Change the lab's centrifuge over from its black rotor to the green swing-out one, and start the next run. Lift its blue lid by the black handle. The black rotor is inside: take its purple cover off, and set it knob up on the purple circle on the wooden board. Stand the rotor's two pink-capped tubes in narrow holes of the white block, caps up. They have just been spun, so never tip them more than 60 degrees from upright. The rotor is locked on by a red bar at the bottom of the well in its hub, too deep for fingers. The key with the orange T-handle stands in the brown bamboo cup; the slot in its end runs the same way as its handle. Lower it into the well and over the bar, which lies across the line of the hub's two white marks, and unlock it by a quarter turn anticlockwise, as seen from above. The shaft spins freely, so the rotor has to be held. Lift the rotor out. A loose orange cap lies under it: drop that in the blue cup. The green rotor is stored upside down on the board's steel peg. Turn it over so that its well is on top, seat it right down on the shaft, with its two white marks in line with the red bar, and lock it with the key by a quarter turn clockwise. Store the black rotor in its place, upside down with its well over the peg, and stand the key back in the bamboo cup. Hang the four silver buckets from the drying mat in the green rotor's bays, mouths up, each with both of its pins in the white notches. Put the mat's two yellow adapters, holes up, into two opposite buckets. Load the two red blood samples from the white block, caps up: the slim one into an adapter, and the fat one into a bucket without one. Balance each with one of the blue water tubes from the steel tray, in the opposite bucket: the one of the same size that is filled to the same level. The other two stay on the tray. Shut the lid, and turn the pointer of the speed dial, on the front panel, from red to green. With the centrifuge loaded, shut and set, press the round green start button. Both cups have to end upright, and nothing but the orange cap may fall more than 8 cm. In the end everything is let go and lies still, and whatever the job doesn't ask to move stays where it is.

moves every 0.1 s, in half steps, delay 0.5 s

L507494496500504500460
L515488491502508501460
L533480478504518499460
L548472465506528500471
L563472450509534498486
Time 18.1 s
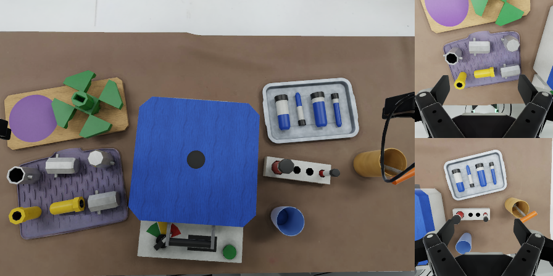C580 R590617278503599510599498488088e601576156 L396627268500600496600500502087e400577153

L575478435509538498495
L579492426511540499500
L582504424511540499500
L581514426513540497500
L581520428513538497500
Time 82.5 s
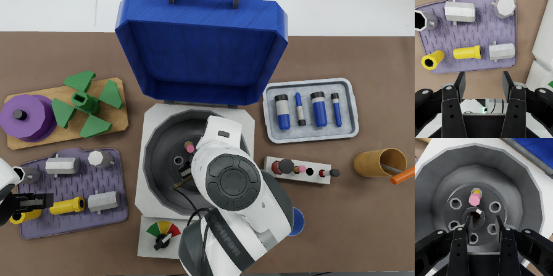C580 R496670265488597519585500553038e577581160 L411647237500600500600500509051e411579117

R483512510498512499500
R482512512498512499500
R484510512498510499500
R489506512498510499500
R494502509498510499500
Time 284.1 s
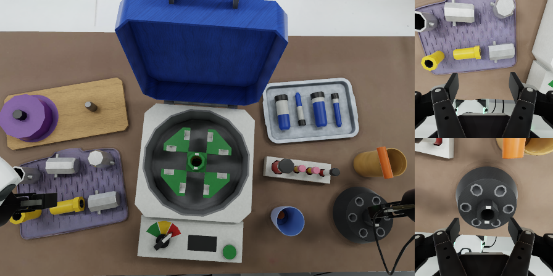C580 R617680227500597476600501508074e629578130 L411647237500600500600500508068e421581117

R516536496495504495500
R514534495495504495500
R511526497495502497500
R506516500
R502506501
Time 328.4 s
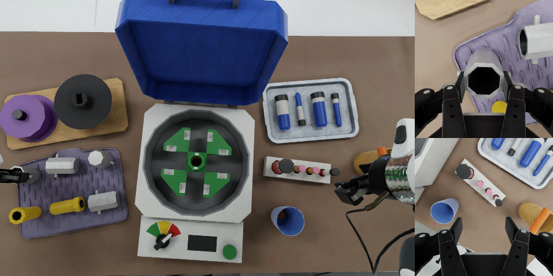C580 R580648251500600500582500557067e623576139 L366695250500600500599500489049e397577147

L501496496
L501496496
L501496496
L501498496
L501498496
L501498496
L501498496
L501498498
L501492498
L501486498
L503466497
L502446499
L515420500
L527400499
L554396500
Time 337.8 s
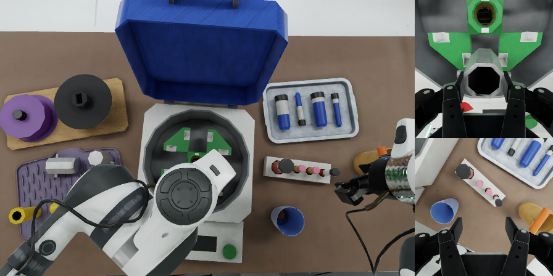C580 R580648251500600500582500557067e623576139 L492671242499600498600501494049e414579156

L507530506
L509532506
L509532506
L509530506
L509530506
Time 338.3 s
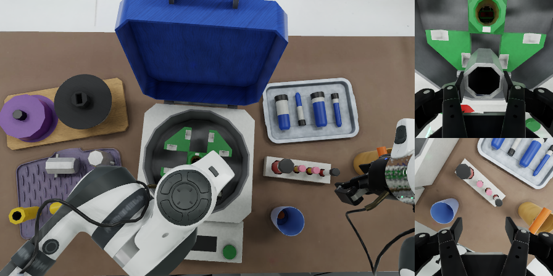C580 R580648251500600500582500557067e623576139 L491673242499600499600501494049e414579156

L511530507
L511528507
L511530507
L511532507
L511530507
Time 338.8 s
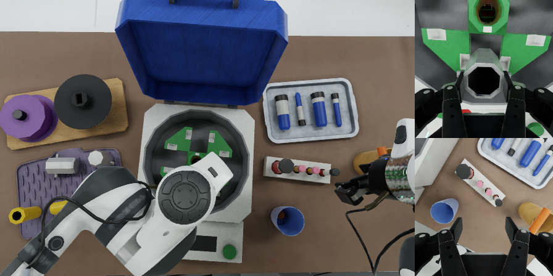C580 R580648251500600500582500557067e623576139 L491676242499600499600501494049e414580157

L509532506
L509532506
L509530506
L509530506
L511530507
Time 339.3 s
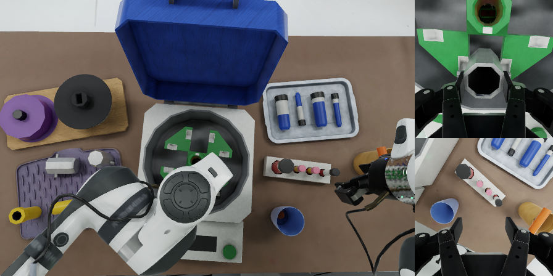C580 R580648251500600500582500557067e623576139 L491679242499600499600501494049e414580158

L511528507
L511524507
L509520506
L509516506
L509514506
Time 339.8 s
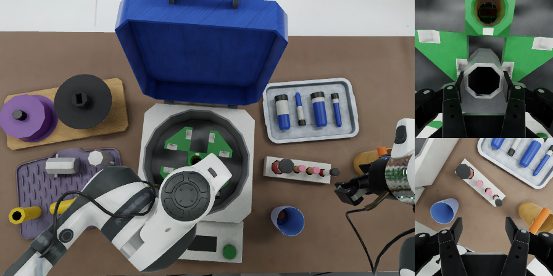C580 R580648251500600500582500557067e623576139 L491683242499600499600501494049e414580159

L509514506
L509514506
L507512506
L505510503
L503504503
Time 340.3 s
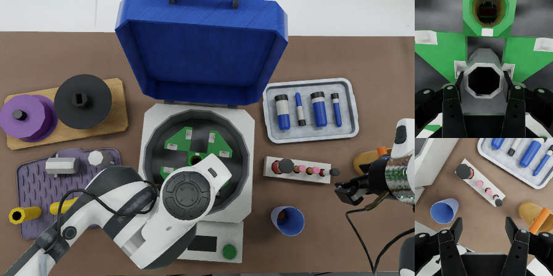C580 R580648251500600500582500557067e623576139 L491684242499600498600501494049e414580160

hold
hold
hold
hold
hold
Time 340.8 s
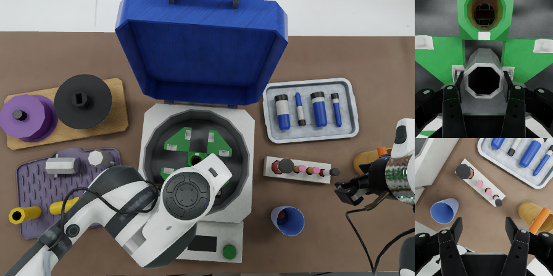C580 R580648251500600500582500557067e623576139 L493686243500600499600500494049e415581160

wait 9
L498500499500498500518
L498500499499498502518
L498500499500500500518
L496500499499500502513
L495502497
L495504497
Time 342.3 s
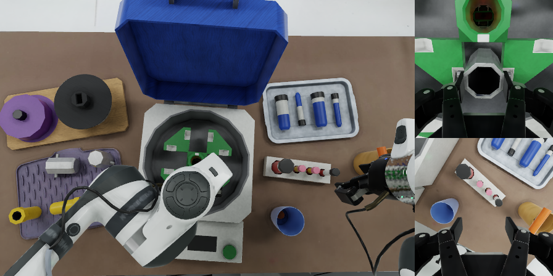C580 R580648251500600500582500557067e623576139 L493685243500600500600500494051e415581161

L495504495
L495504495
L497504495
L499502498
hold
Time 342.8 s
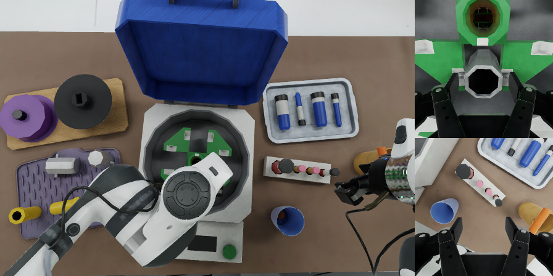C580 R580648251500600500582500557067e623576139 L493685243500600500600500494067e415581161

L498492499
L500484500
L491462502501504496500
L487440503502508494500
L466426503501518488500
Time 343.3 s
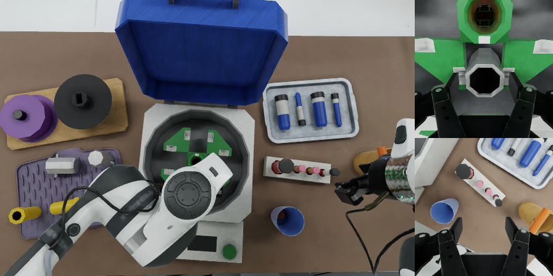C580 R580648251500600500582500557067e623576139 L493685243500600499600500494067e415581160

L450418501500526484500
L429430502502532478500
L413448500502534476500
L405470498504534476500
L403484497506534477500
L405492498509534475500
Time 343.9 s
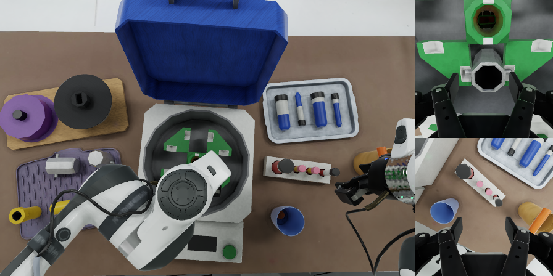C580 R580648251500600500582500557067e623576139 L490678245502600500599498489067e413579156

L411496501511534474500
L410498505512534472500
L412498506513532473500
L411500508515532473500
L413500508517532474500
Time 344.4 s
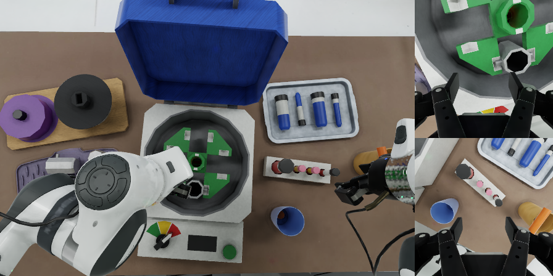C580 R580648251500600500582500557067e623576139 L472671246515599498593485466067e409577144

L415502509517532474500
L415502509520532472500
L416504511520530472500
L417504509520530472500
L417504509522530473500
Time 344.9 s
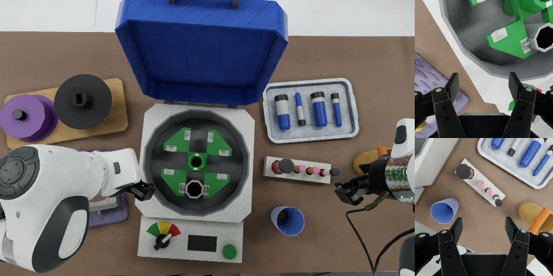C580 R580648251500600500582500557067e623576139 L454672248528596497581475447067e406576139

L417504507522530473500
L419504508522530473500
L419506508522530473500
L420508512522530473500
L421512516522528473500
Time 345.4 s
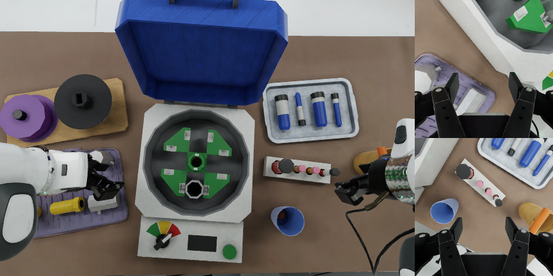C580 R580648251500600500582500557067e623576139 L439674251539592499566471431067e403576138

L422518523522528473500
L423522527522528473500
L422524531524528471500
L420522537526528472500
L419524539526526472500
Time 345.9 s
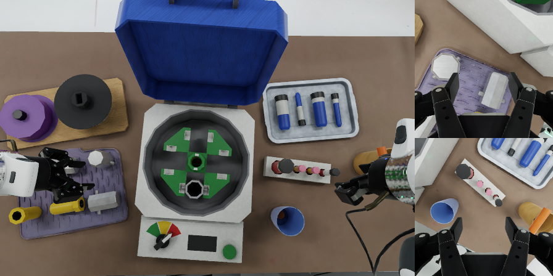C580 R580648251500600500582500557067e623576139 L420676250552585500546472416067e399576140

L419526541528526472500
L419530541528524472500
L420532543530524473500
L444524539522516479500
L451526539522514481500
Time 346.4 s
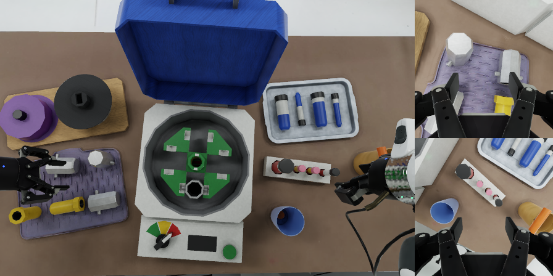C580 R580648251500600500582500557067e623576139 L406681251562578500528477407067e395577147

L457524538522512481500
L458524534524512481500
L467518533519508484500
L471518530516506486500
L477518531516504486500
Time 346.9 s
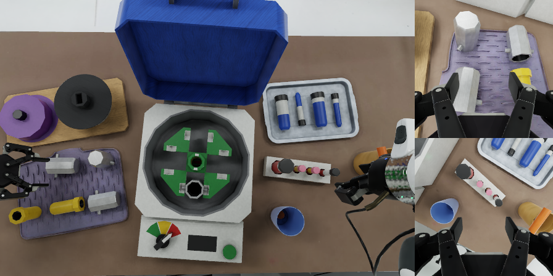C580 R580648251500600500582500557067e623576139 L392687253571571499512486402067e391580160

L480516530516504486500
L480516528516502488500
L480516528516502488500
L482514528516502488500
L483514526514502487500
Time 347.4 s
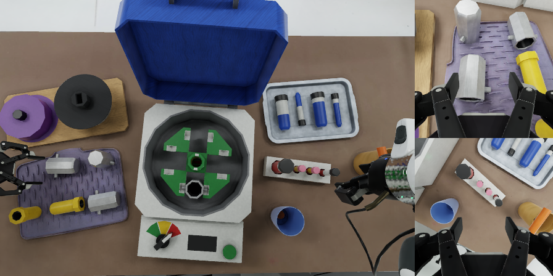C580 R580648251500600500582500557067e623576139 L387690254574567498506491401067e388582166

L483512526513502489500
L487508527513500491500
L489504526511498490500
L493500525511498490500
L493498525511498490500
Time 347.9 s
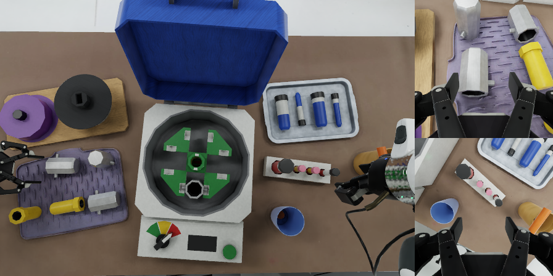C580 R580648251500600500582500557067e623576139 L385694254576565498502494400067e387584170

L493498525511498490500
L493498525510496492500
L493502519508498494500
L496504514505498495500
L500502506
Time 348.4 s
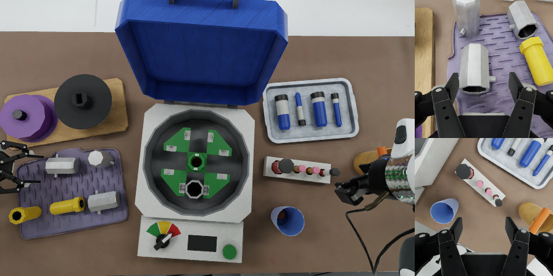C580 R580648251500600500582500557067e623576139 L384695255576564497501495400067e386585172

L503500503
L504498501
L504496499
L502496499
hold
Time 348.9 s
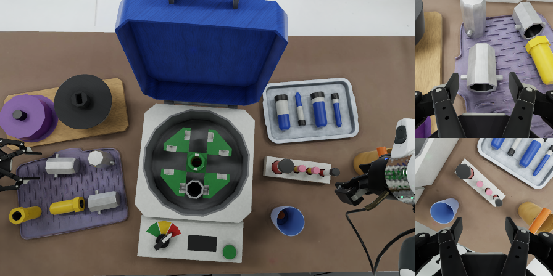C580 R580648251500600500582500557067e623576139 L382695257579561502503500400067e385586173

hold
hold
hold
hold
hold
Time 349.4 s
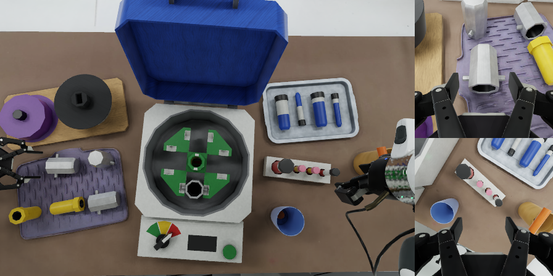C580 R580648251500600500582500557067e623576139 L383695258579561502502500400067e385587174

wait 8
L501502496
hold
L501508498
L500516500
L499530502
L499540504
L497544505
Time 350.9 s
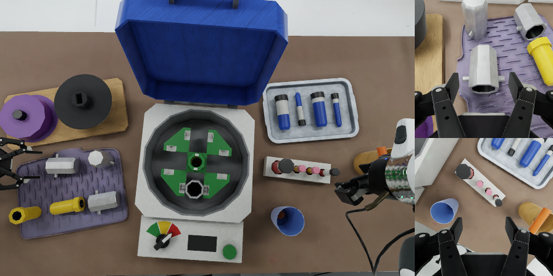C580 R580648251500600500582500557067e623576139 L383695258579561502503500400067e385586173

L497546510
L497548512
L496546514
L496546515
L494542515
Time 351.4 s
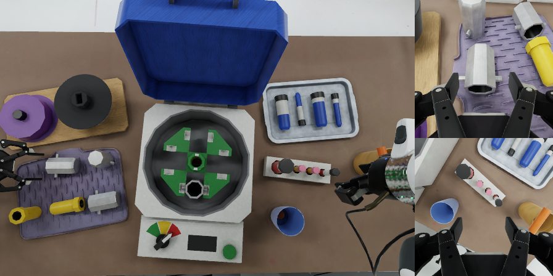C580 R580648251500600500582500557067e623576139 L384697256579561502503498400067e385586174

L498540516506504500500
L502538515506504500500
L502534515506502500500
L500530515
L496526514
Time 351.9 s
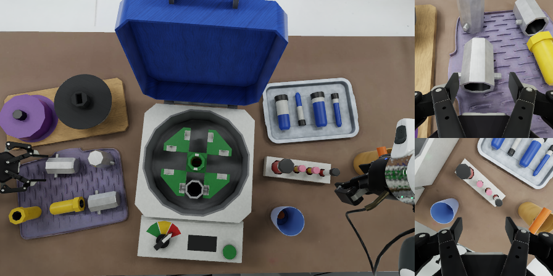C580 R580648251500600500582500557067e623576139 L384701256579562501504497400067e384587175

L494524515
L494524515
L495522513
L495516511
L496508509
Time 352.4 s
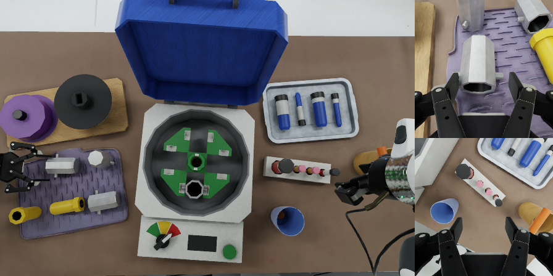C580 R580648251500600500582500557067e623576139 L385703256579561501503498400067e384588176

L496500509
L498496506
L499494502
L502496499
L503496497
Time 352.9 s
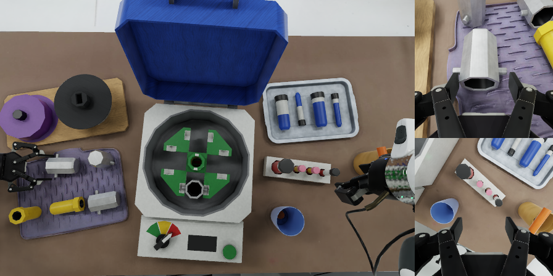C580 R580648251500600500582500557067e623576139 L385706257579561502503500400067e384589178

L503498497
L503498497
L503498497
L503498497
L503498497
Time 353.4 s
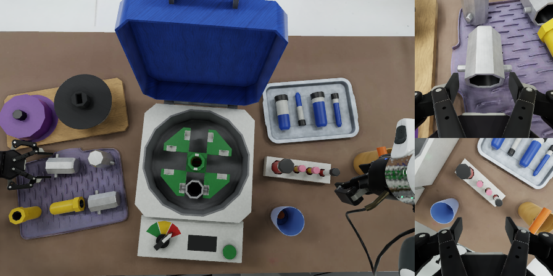C580 R580648251500600500582500557067e623576139 L384706258579561502503501400067e384589178

L503498497
hold
L501498498498500501460
L501498498498500501460
L501498498498500501460
L501498498498500501460
L499498498498500501460
L499498498499500502460
L499498498499500502460
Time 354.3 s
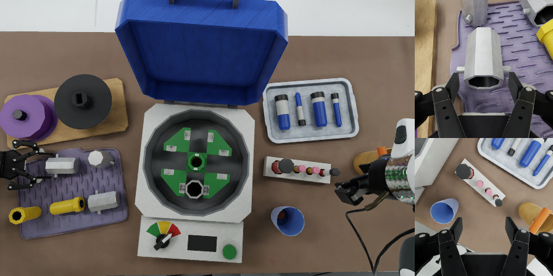C580 R580648251500600500582500557067e623576139 L385706258579561502502500400049e384589178

hold
hold
hold
hold
hold
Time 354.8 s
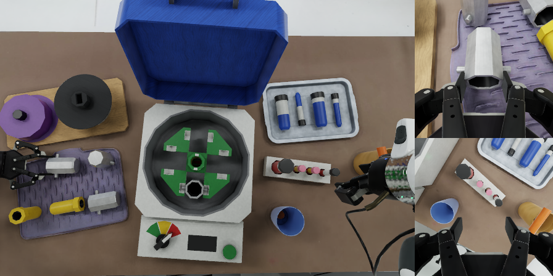C580 R580648251500600500582500557067e623576139 L385706258579561502503500400048e384589178

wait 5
L498494499
L498488499
L501468498498498499490
L502450499
L504430499488492499490
L509416496482486499490
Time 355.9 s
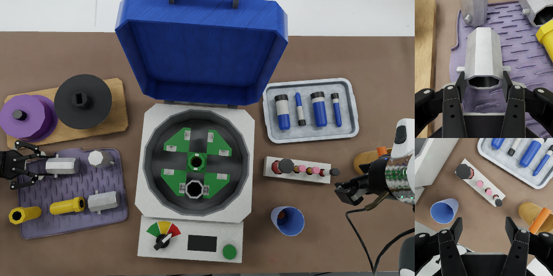C580 R580648251500600500582500557067e623576139 L385705258578562502502500400048e384589177

L514414495471480499490
L518416496465474499490
L524424496461472498490
L528430495459470499490
L534436497459470499490
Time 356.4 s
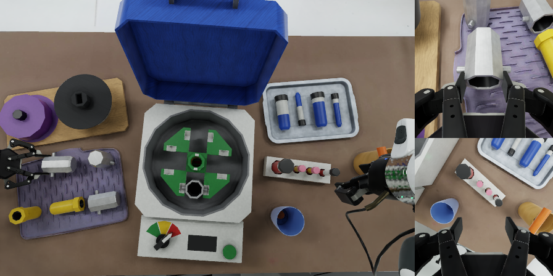C580 R580648251500600500582500557067e623576139 L384698258577563502507495400048e385587174

L538438496459468499490
L543440495459468499490
L547442494459468499490
L552446493459468499490
L556450492459468499490
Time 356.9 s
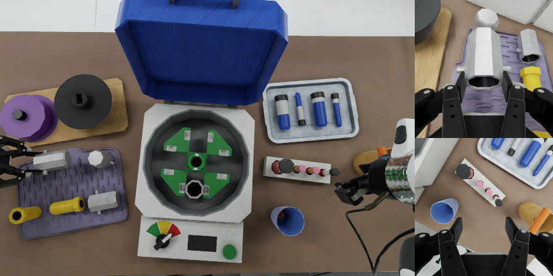C580 R580648251500600500582500557067e623576139 L388685259576565501526472408048e388582166

L560456491459466499490
L562458492460466502490
L562462493460466502490
L563464496462466504490
L563470498462464504490
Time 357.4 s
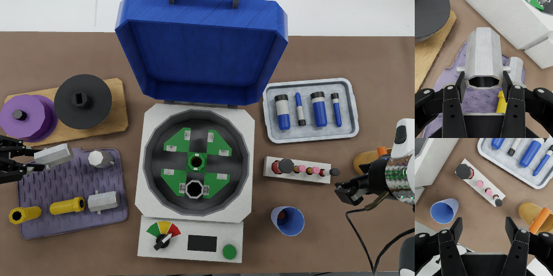C580 R580648251500600500582500557067e623576139 L395674260574567501546450426048e391580160

L564472500462464504490
L564476500462464504490
L564476500464464505490
L564478500464464505490
L566480501464462505490
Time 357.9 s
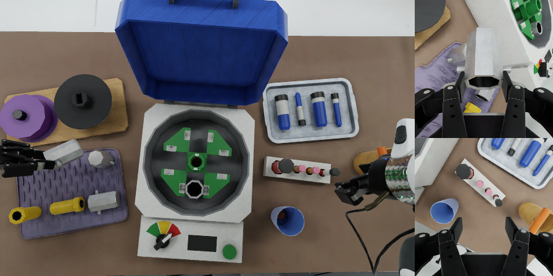C580 R580648251500600500582500557067e623576139 L407667260573569498561435454048e394578155

L566482501464462505490
L566484501464462505490
L568484501464462505490
L567486503464462505490
L567486503464460505490
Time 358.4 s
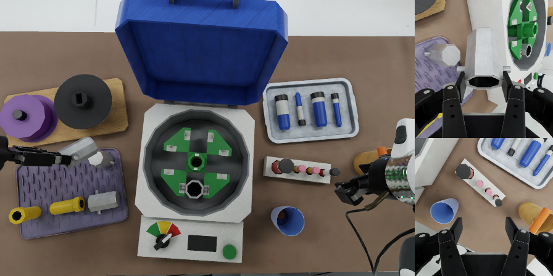C580 R580648251500600500582500557067e623576139 L419662260571571497570430488048e396577151

L567488503464460503490
L569488504464460503490
L569490504466460503490
L571490506466460503490
L573490507466460503490
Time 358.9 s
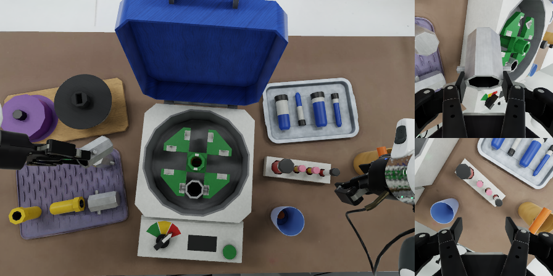C580 R580648251500600500582500557067e623576139 L432658261568573496571435526048e398577148

L573492507464460503490
L572492509464460503490
L572494511466460503490
L571494514466460503490
L573498515466460503490
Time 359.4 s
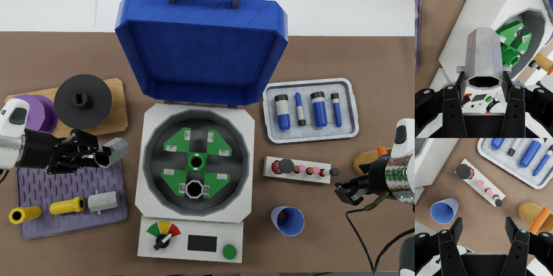C580 R580648251500600500582500557067e623576139 L445657261565576496563448558048e400576147

L572502517464460503490
L572510519464460503490
L573514521464460503490
L572526525464460503490
L570532527466462503490
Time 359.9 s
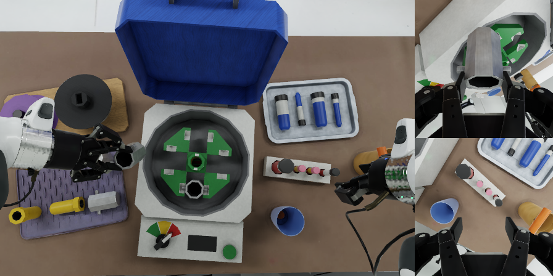C580 R580648251500600500582500557067e623576139 L457656260563577496546467582048e402576147

L553530526475472502490
L543534526479478501490
L533534525481482501490
L531534525483484502490
L529532524485488500490
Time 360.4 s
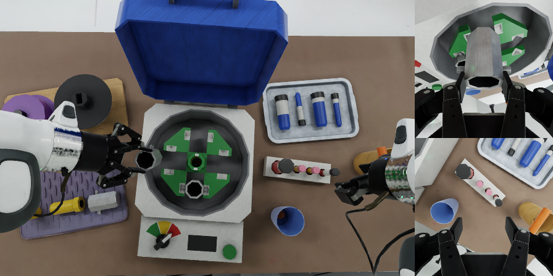C580 R580648251500600500582500557067e623576139 L468657260562579496525485596048e404577148

L525530523490492499490
L521528522492494498490
L517528521494494498490
L518528519494496498490
L518530517494496498490
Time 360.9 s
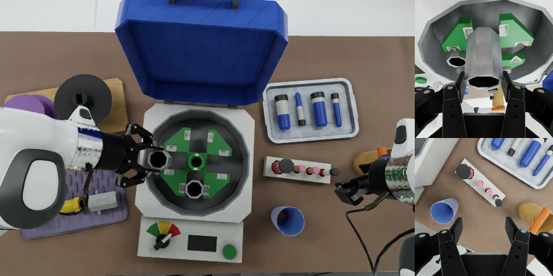C580 R580648251500600500582500557067e623576139 L473662261561579496513496599048e405577151

L517526515494498498490
L517522515
L515518514
L513514514
L513512514
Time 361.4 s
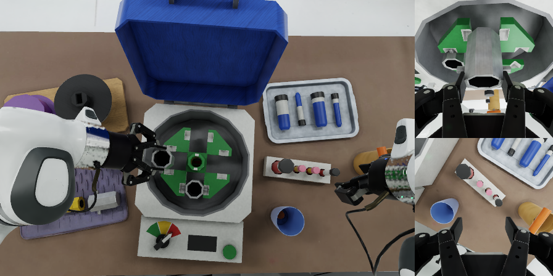C580 R580648251500600500582500557067e623576139 L474665262560580496509498600048e406578153

L513512514
L513510514
L511506513
L505502512
L502498507
L499496502
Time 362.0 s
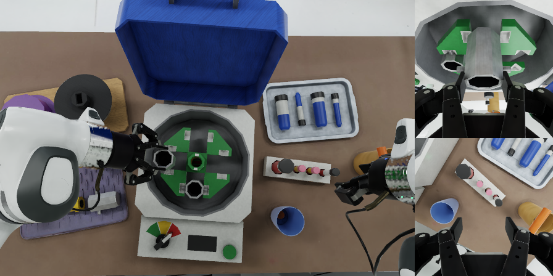C580 R580648251500600500582500557067e623576139 L475667262560580495509500600048e406578155

L498494499
L497494497
L497496495
L500496494
L500496494
